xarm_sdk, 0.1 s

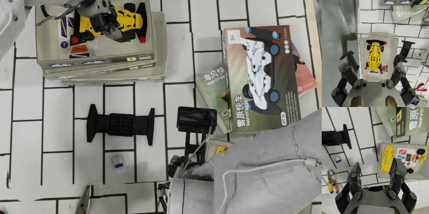R 296 -51 84, 37 -6 -93, -11 -99 2, 85. L 569 85 203, 14 -44 -89, -99 -9 -11, 106. Camera 213 25 940, 22 -1 -97, -4 -100 0
right.set_servo_cartesian([295.6, -51.4, 83.5, 178.7, -22.2, -6.0])
right.set_gripper_position(602)
left.set_servo_cartesian([568.6, 84.7, 202.9, -173.1, -26.9, -88.1])
left.set_gripper_position(749)

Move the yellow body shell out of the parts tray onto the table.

right.set_servo_cartesian([296.4, -88.0, 78.8, 178.4, -22.8, -9.3])
right.set_gripper_position(682)
left.set_servo_cartesian([568.6, 84.7, 203.0, -173.1, -26.8, -88.2])
left.set_gripper_position(746)
